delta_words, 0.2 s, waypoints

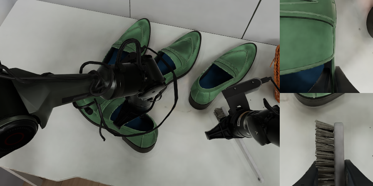R 235 700 291, -4 92 40, 94 -10 32, 23. L -5 662 315, -6 98 17, 67 -8 74, 3. Camera 763, 0 88 48, 100 0 0

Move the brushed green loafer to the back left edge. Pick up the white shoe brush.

R up 1 tipaway 0 close 23 L right 2 up 4 tipright 1 close 3
